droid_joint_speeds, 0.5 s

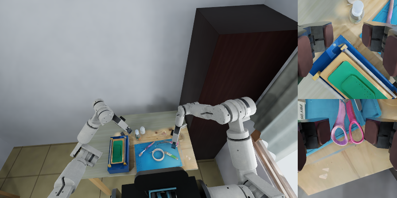R joints -134 -99 -84 91 3 45 -55, 493 -206 49, 0 0 -100, 88 -47 0, 53. L joints -146 -90 130 -100 -44 119 -16, 578 175 208, 19 -22 -96, -74 -67 0, 59. Camera -77 33 1257, 67 -4 -74, -10 -99 -3

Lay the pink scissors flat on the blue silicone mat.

[-0.05, 0.03, 0.00, 0.23, -0.03, -0.27, -0.01, 0.49, 0.00, 0.00, 0.00, 0.00, 0.00, 0.00, 0.00, 0.41]
